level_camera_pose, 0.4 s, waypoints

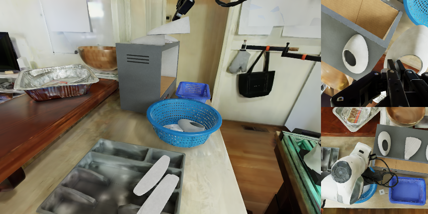R 56 -38 660, -41 87 28, 8 34 -94, 5. Camera 401, 2 44 90, 100 -4 0
R514490415459587528508534406005

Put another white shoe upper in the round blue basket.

R529526393466592520524529408000
